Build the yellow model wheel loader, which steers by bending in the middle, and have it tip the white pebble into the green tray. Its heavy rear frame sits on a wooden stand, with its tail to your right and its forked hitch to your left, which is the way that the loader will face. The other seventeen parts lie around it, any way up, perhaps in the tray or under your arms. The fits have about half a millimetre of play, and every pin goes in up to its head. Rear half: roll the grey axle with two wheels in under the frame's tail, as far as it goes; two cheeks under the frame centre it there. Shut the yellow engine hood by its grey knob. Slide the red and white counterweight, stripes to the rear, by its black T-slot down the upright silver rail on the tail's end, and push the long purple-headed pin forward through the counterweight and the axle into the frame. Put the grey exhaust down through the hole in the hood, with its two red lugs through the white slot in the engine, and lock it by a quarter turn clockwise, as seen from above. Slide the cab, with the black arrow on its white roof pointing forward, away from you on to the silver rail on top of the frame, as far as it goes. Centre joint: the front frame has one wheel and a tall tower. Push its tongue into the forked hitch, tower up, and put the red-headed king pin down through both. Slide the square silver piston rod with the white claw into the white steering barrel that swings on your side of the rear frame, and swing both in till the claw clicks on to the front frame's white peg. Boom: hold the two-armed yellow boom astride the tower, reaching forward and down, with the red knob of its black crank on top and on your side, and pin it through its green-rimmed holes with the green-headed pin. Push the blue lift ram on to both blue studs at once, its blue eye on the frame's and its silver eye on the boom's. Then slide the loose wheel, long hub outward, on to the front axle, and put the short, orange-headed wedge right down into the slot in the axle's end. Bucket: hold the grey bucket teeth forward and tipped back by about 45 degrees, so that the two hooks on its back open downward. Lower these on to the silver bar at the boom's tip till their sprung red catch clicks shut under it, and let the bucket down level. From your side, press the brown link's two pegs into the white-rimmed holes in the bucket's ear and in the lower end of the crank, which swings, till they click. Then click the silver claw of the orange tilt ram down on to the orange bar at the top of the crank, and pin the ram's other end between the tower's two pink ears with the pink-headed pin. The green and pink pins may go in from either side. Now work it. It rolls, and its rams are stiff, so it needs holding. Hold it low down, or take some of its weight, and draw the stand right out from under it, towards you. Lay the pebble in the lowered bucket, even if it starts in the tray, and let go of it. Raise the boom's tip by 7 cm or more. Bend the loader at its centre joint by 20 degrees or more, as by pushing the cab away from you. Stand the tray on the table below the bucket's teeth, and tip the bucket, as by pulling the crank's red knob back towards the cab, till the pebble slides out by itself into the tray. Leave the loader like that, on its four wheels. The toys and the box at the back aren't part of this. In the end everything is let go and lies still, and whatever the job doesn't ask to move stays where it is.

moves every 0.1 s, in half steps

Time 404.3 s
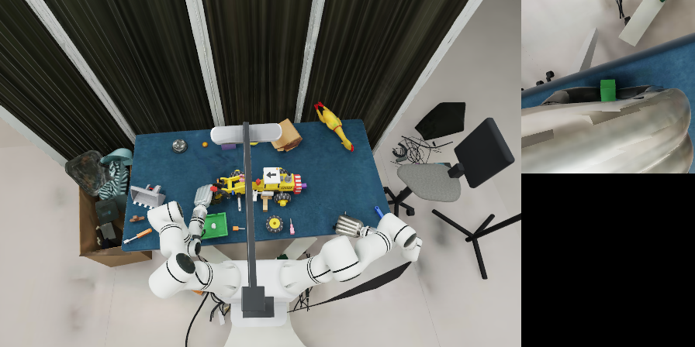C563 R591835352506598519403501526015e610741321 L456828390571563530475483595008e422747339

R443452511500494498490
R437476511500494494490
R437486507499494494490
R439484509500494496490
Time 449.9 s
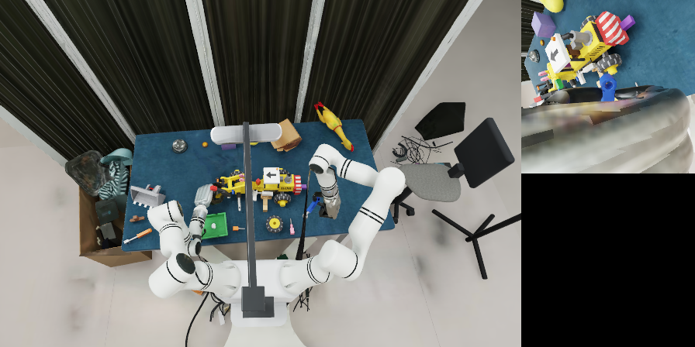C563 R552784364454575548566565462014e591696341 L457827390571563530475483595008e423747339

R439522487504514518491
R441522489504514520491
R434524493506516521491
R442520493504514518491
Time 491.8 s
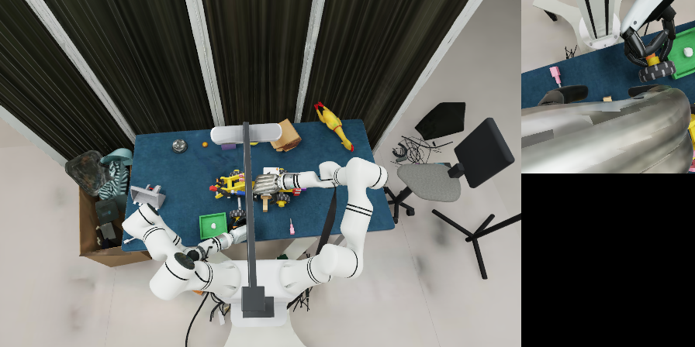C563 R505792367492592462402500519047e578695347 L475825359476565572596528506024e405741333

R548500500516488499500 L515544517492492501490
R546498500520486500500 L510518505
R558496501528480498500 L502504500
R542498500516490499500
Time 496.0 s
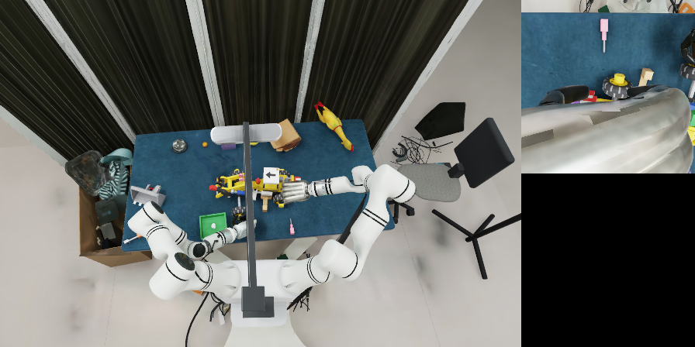C563 R532790368500600501400500491046e593693338 L477829364474568569595529508024e408741335

L500500500500500500490
L500500500
L500498498
hold
R481492516497510512500
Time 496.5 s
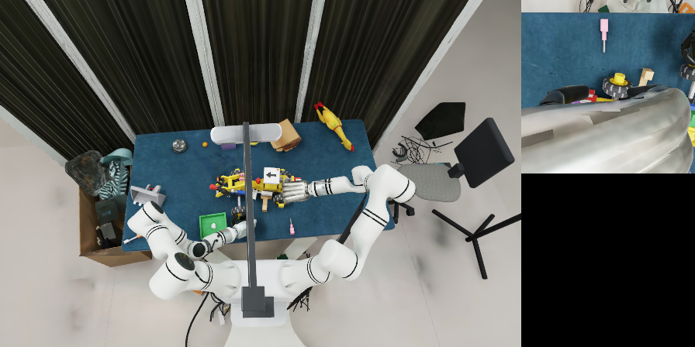C563 R531790368498600500400498492046e593694338 L477829364474568569595529508024e408741335

R461484533496518526500
R451478538495520532500
R451478536493520534500
R451478538495520534500
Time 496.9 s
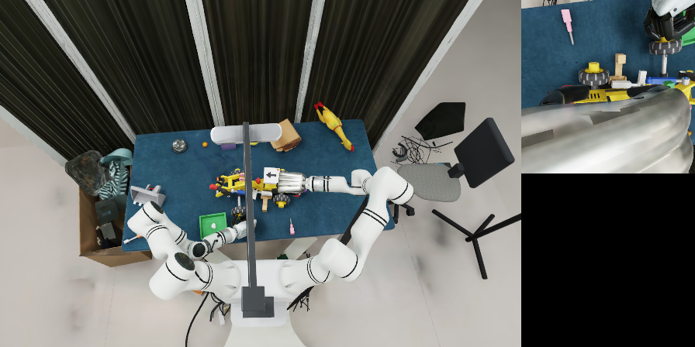C563 R522787376477597498403477506046e596702340 L477829364474568569595529508024e408741335

R451480538495520532500
R451480538495520532500
R451478538495520534500
R451478538493520534500
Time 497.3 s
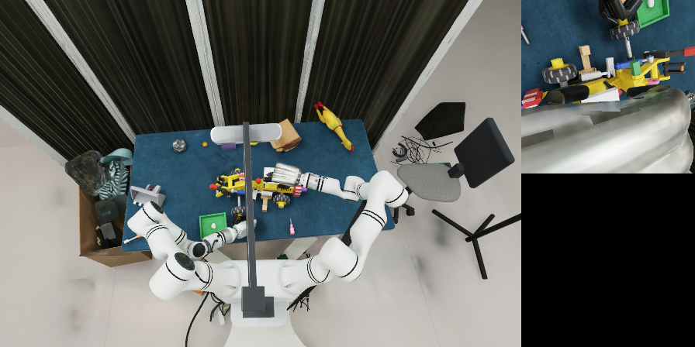C563 R512783384455589500413456521046e597713342 L477829364474568569595529508024e408741335

R451478538493522532500
R453480538494524530500
R453482536494524530500
R451484536494526530500e496574496
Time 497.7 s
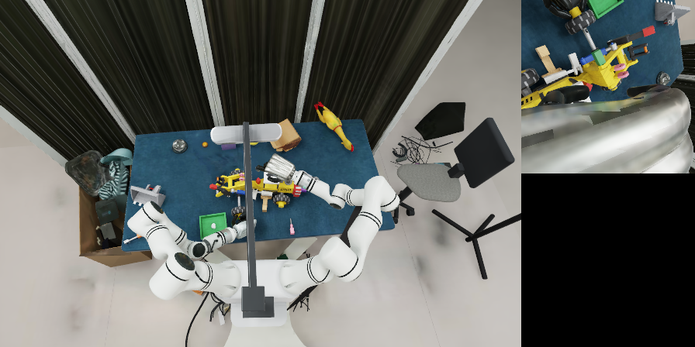C563 R503779392438578508429440536046e596726343 L477829364474568569595529508024e408741335

R451484536492526527500e490578495
R453484536490526527500
R453484536492528527500
R453488532490530525500
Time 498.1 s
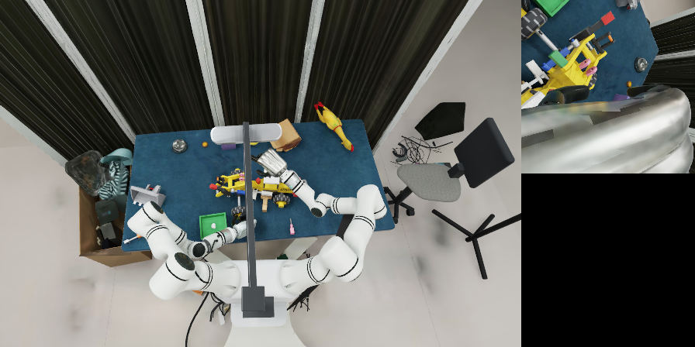C563 R493776400428566519450431551046e591742342 L477829364474568569595529508024e408741335

R453486532490528525500
R455486534490530523500
R455488534490530521500
R455490528488530523500
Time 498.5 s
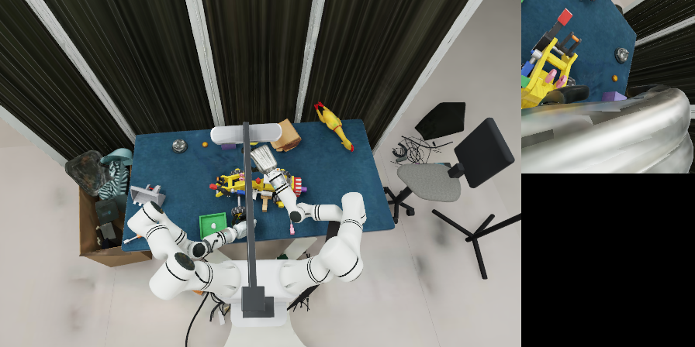C563 R484774407424557532473428564046e579755341 L477829364474568569595529508024e408741335

R459492531488532521500e417558487
R462494527486530519500
R466496527485532517500
R470502522481530512500
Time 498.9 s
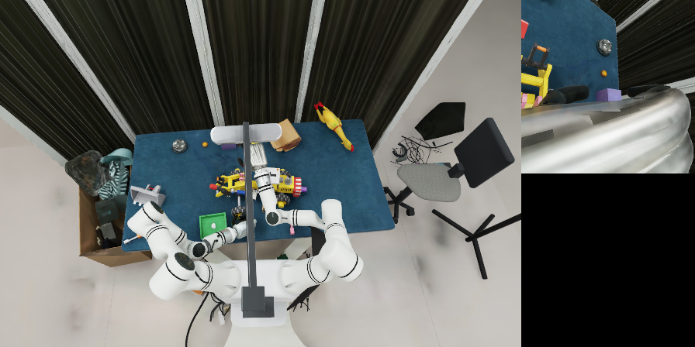C563 R477773413427552545497433574046e561764339 L477829364474568569595529508024e408741335

R473506516477528512500
R483512513475526512500e423484510
R487518507471524510500e433474514
R500522498467518505500
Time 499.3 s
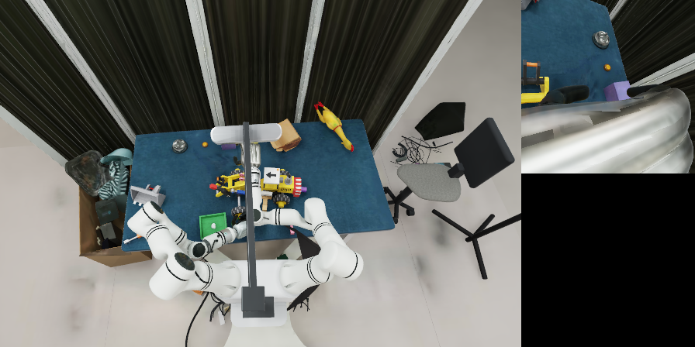C563 R474776416433557547515448584046e548763340 L477829364474568569595529508024e408741335

R505528484463510505500
R518534475464498503500
R525534468466488503500e556482525
R539534467468484501500e578472529
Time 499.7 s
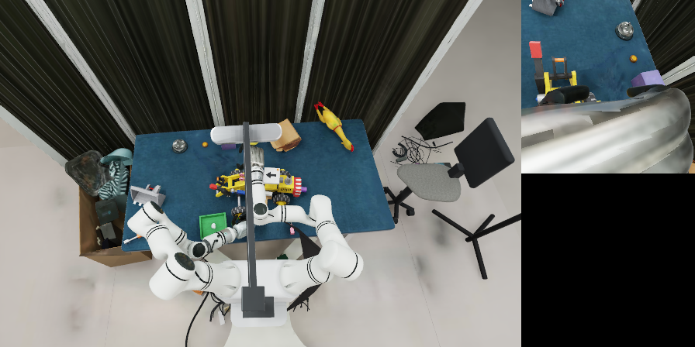C563 R478782410431566530513471595045e553761342 L477829364474568569595529508024e408741335

R539536461468480499500
R535536463470478499500
R527528468476480500500
R522518476482486502500
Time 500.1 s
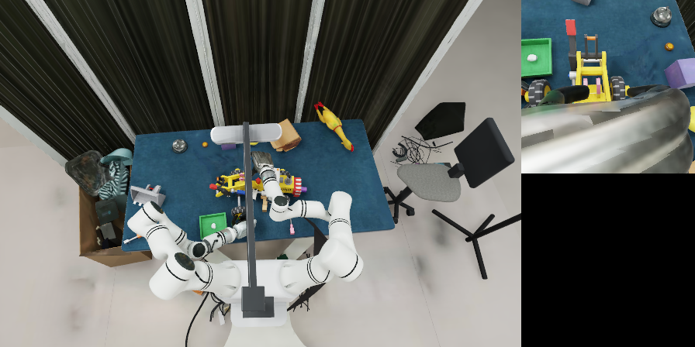C563 R486789403430571507499490599045e568757344 L477829364474568569595529508024e408741335

R505518482488490503500
R493520487492494501500
R489518489494494500500
R491516489494496500500e499514490
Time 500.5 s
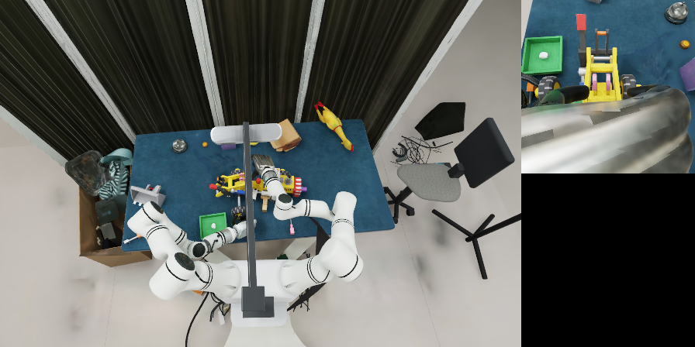C563 R486792401429571500495495600045e571757343 L477829364474568569595529508024e408741335

R493514491496496502500e499516488
R491512493496496504500
R493510493496496502500
R491512491496496500500
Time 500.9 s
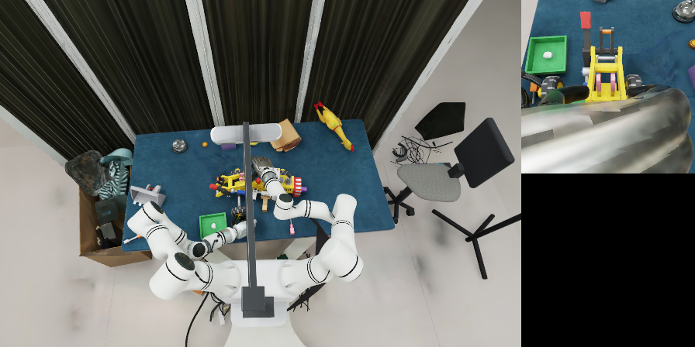C563 R485795400429570496493498600045e571759342 L477829364474568569595529508024e408741335

R494508496
R496502496
R494500496
R494500496
R494500498
R494500498
R494500496
R494500496
R494500496
R494498498
R494498498
R494498498
R496498498
R496498498
R496498498
R496498498
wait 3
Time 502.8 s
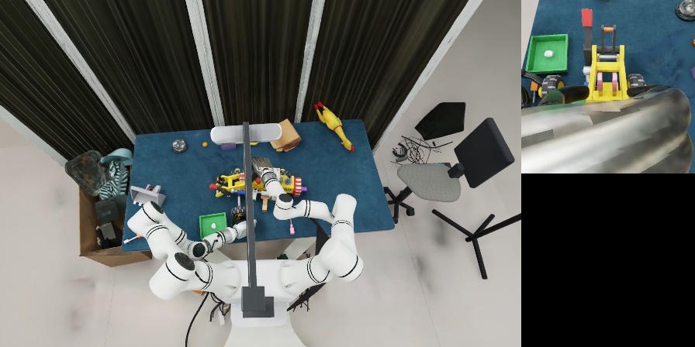C563 R485796399429570496492499600045e571759342 L477829364474568569595529508024e408741335

hold
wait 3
R496504500
R490508499
R488508501
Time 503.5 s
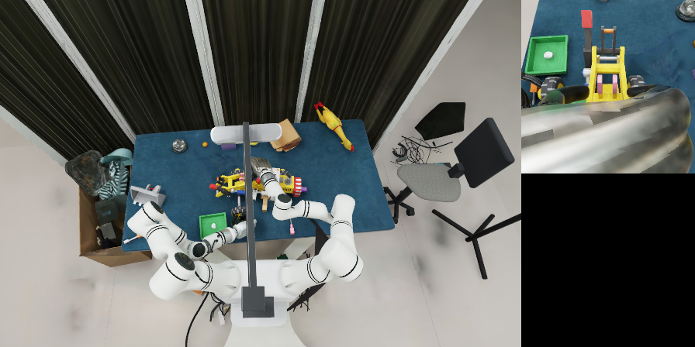C563 R483796399429570495493499600045e570760342 L477829364474568569595529508024e408741335

R486508499
R492506499
R492508499
R490508501
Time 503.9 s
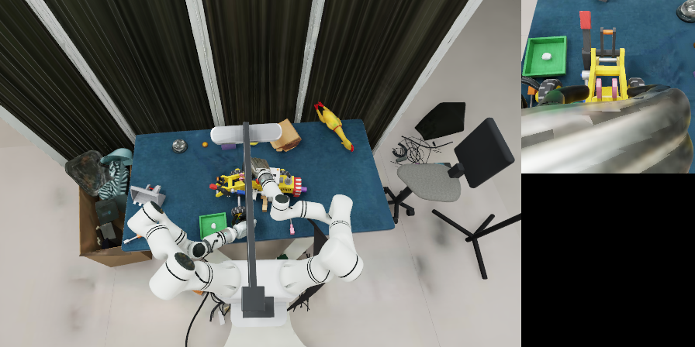C563 R481798399429570496493499600045e568760342 L477829364474568569595529508024e408741335

R486510499500498502500
R488508499
R490510499
R490512499
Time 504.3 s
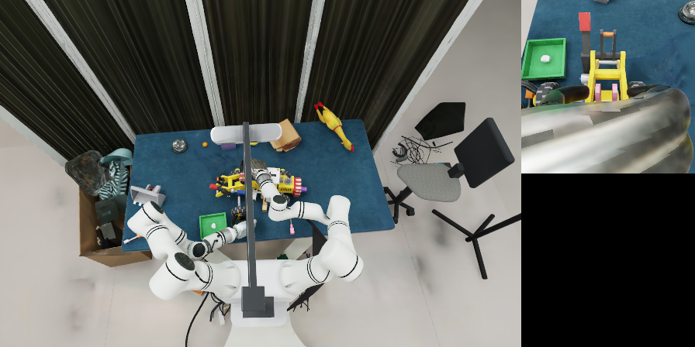C563 R479799399428569495492499600045e566761341 L477829364474568569595529508024e408741335

R490510499
R496504500
hold
hold
hold
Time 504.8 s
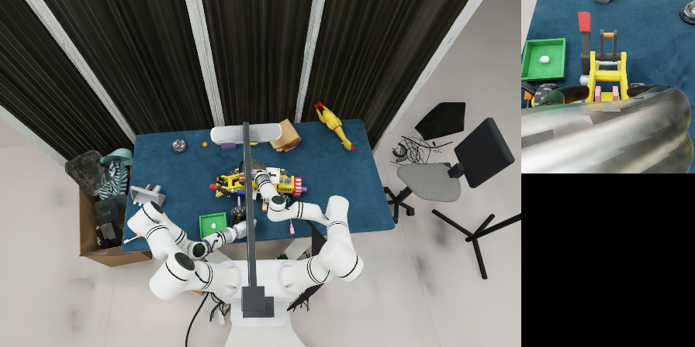C563 R478800399428569495492499600045e566761341 L477829364474568569595529508024e408741335

R500502500500500500460
R500502500500500500460
R502500502500500500481
R502500502500500500481
R502500502500500500481
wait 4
R502500500 L498500500500502500490
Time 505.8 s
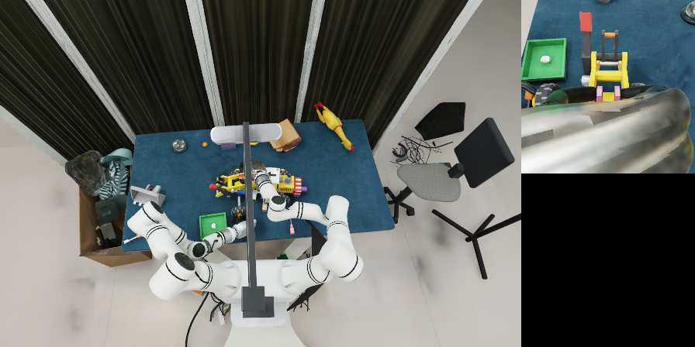C563 R478800399428569494492499600024e566761341 L477829364474568569595529508024e408741335

R502500498 L498500502502506500490
L496500504502508500490
L496500504502508500490
L496498506
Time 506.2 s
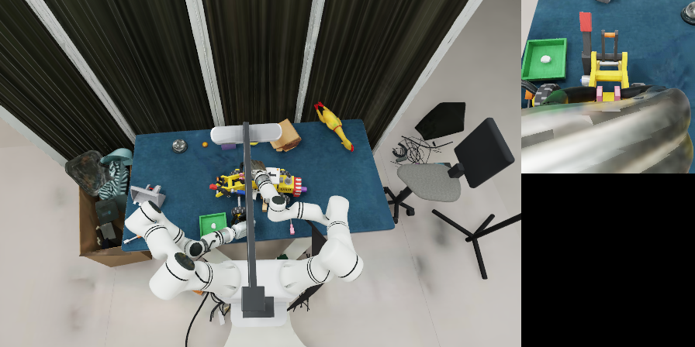C563 R478800399428569494492499600024e566761341 L477829363478568570596528503024e407739335

L498498506
Re497490508 L498498506
Re497490508 L500500504
hold
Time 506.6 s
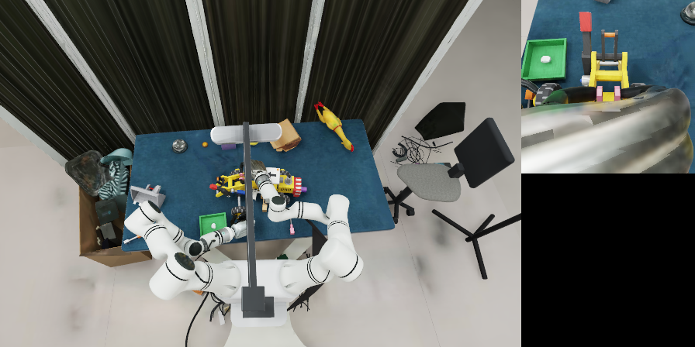C563 R478800399428569495492499600024e566760342 L476829364478567570596528503024e407739335

hold
hold
L500500506
L499500508
L499500510
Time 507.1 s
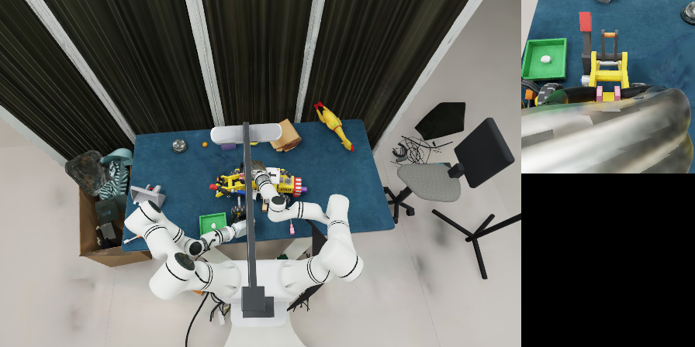C563 R478800399428569495492499600024e566760342 L476829365478567570596528504024e407739335

L499498510
L497498510
L497500510
L499500512
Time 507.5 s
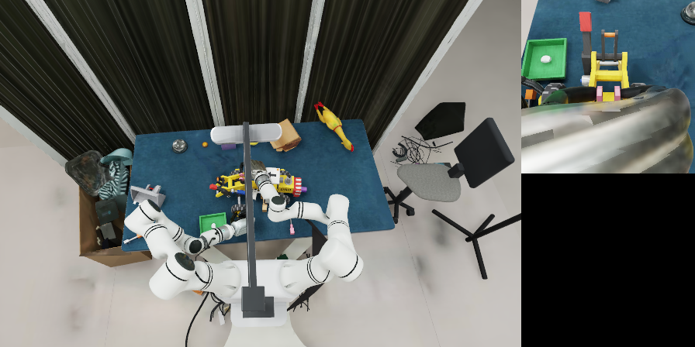C563 R478800399428569495492499600024e566760342 L476829367478567570596528503024e407738335

L499498512
L499498510
L499500510
L499500512
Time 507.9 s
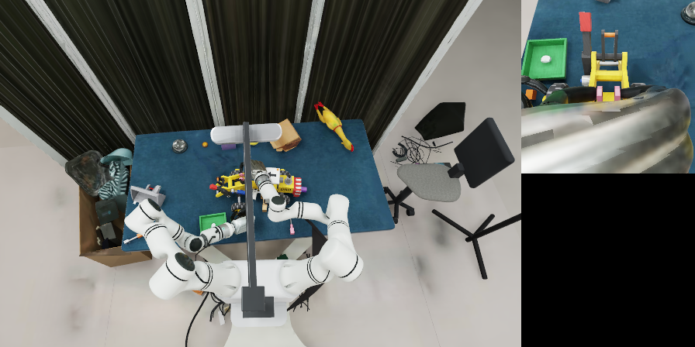C563 R478800399428569494492499600024e566760342 L476829369478567570596528503024e407737336

L497498510
L497498508
L500500500
hold
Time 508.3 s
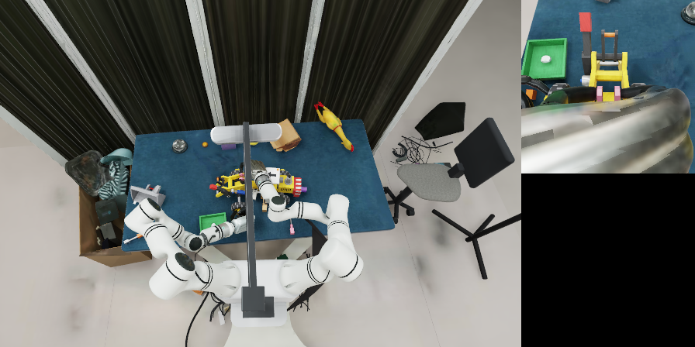C563 R478800399428569494492499600024e566760342 L476829369478567570596529503024e407737336

hold
hold
hold
L500498500496498500490
L498496500494496500490
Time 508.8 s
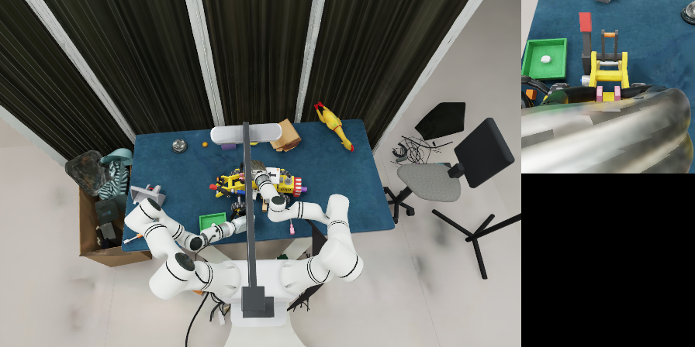C563 R478800399428569494492499600024e566760342 L476829369477568569596528504024e407737336

hold
hold
hold
hold
L497500508
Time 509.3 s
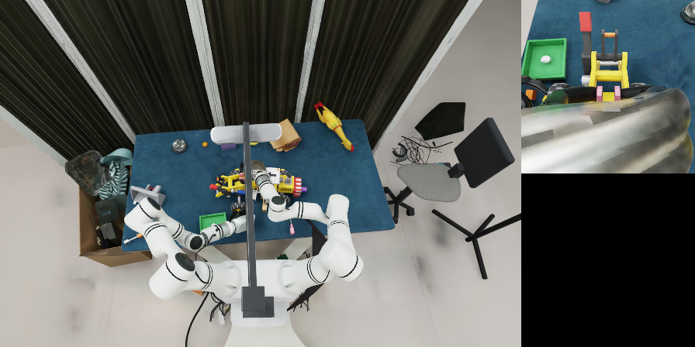C563 R478800399428569495492499600024e566760342 L476829369477569568596528504024e407736336

L497500512
L499500516
L500500500
L500500500
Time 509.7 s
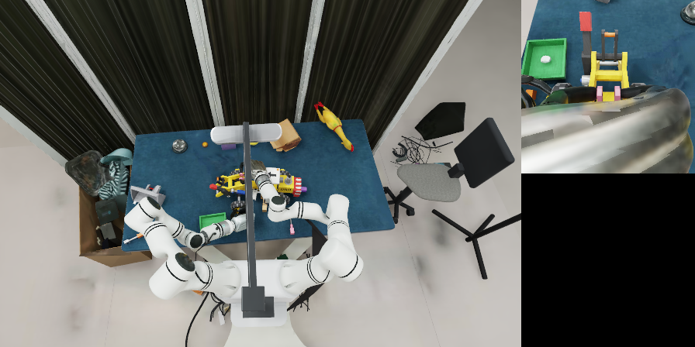C563 R478800399428569495492499600024e566760342 L476829370477569568596529504024e407735336

hold
hold
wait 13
L502500498
hold
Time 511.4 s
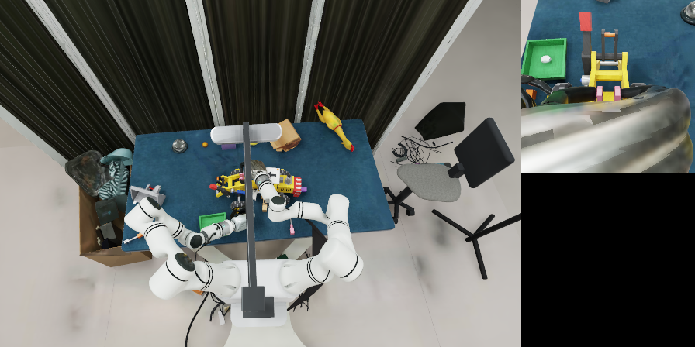C563 R478800399428569495492499600024e566760342 L476829370476569568596529504024e407735336

hold
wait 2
L502500504
L501500510
L499500514
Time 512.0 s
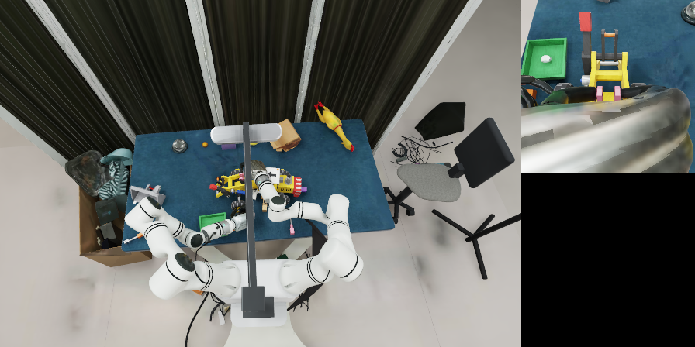C563 R478800399428570494492499600024e566760342 L476829371476569568596528504024e407735337

L500500500
L500500500
hold
hold
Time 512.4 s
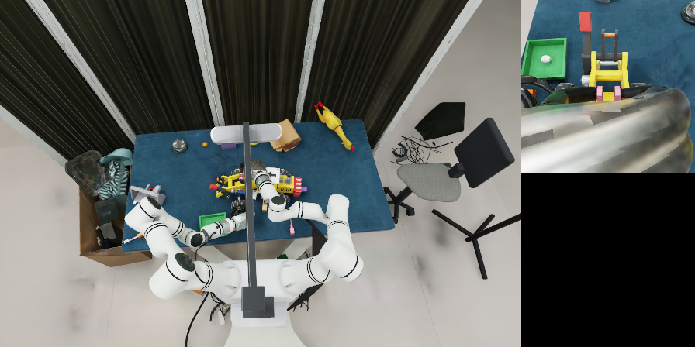C563 R478800399428569495492499600024e566760342 L476829372476569568596528504024e407735337

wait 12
L498500500
L498498498
hold
hold
hold
hold
hold
L498500506
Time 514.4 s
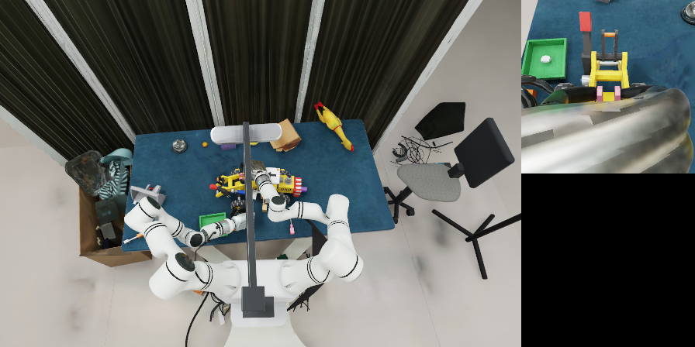C563 R478800399428569495492499600024e566760342 L476829371477569568596528504024e407735337

L497500512
L499500516
L499500518
L497500518
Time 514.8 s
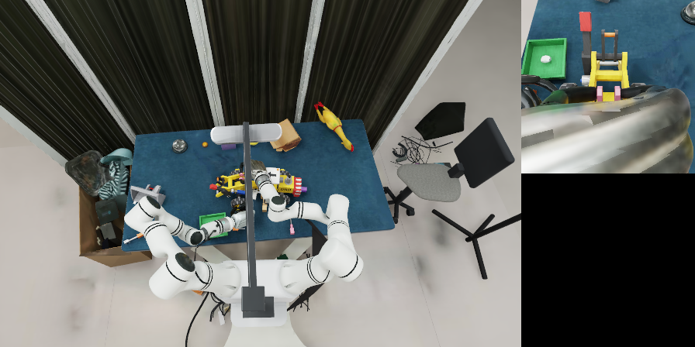C563 R478800399428569495492499600024e566760342 L476829374477570568596528504024e407734337

L497500516
L499500516
L499500516
L499500514
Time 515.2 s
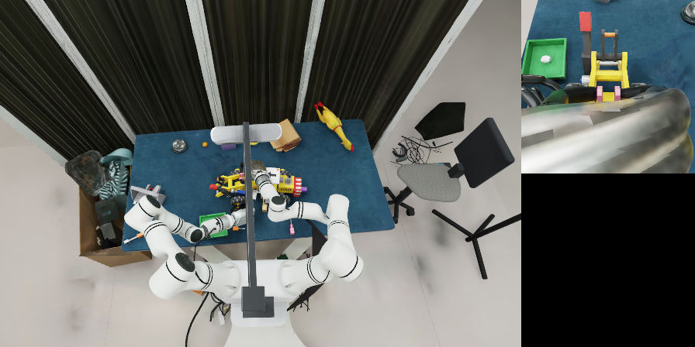C563 R478800399428569495492499600024e566760342 L475829376477569568596528504024e407734337

L499500514
L499500512
L497500510
L499500510
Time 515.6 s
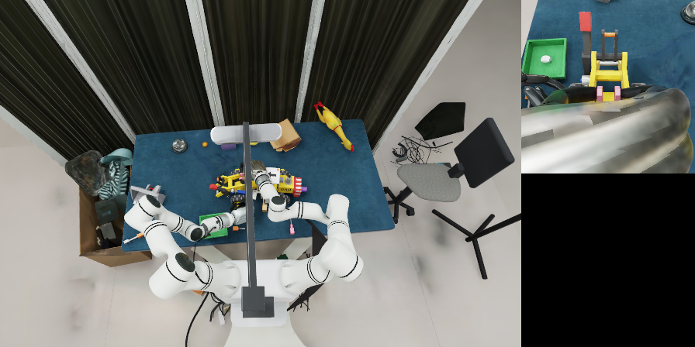C563 R478800399428569495492499600024e566760342 L475829378477569568596528504024e408733337

L499500510
L500500506
L500500500
hold
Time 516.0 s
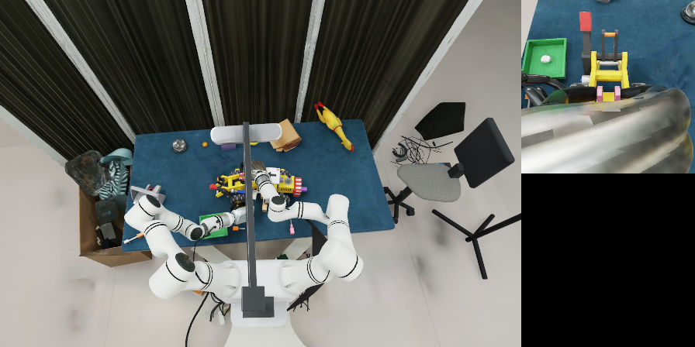C563 R478800399428569495492499600024e566760342 L475829378477569568596529504024e408733337

hold
hold
L500500502500500500517
L500500500500500500517
L500500500500500500512
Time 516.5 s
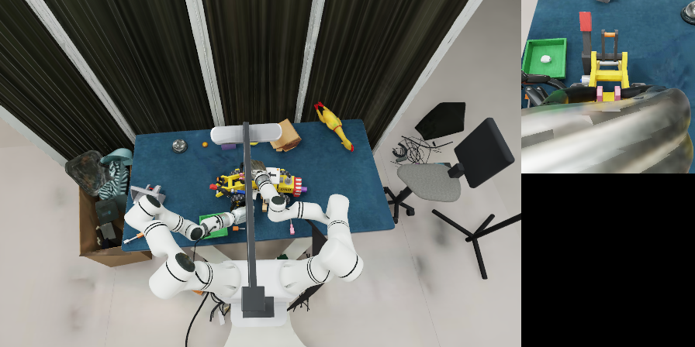C563 R478800399428569495492499600024e566760342 L475828378477569569596528504027e408733337

hold
hold
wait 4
L505488486
L508474475
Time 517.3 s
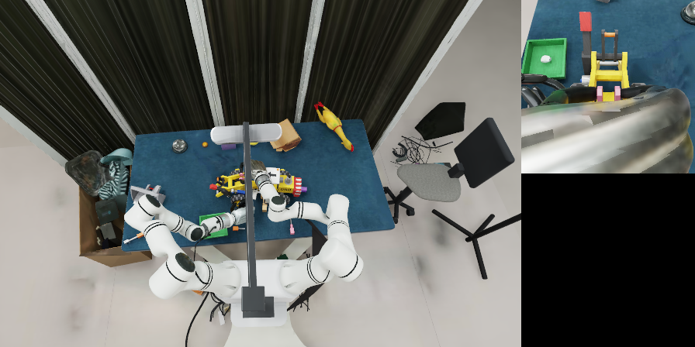C563 R478800399428569495492499600024e566760342 L476827377477569569596529504028e408732338

L511468469
L508470471
L503482482
L498496496
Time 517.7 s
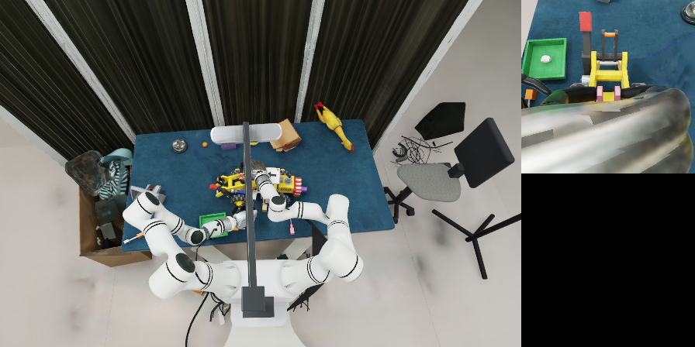C563 R478800399428569495492499600024e566760342 L478822372477569568596528504028e407730338

L496500502
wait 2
L496488498493488491500
L493478493485478483500
L493472493484474479500
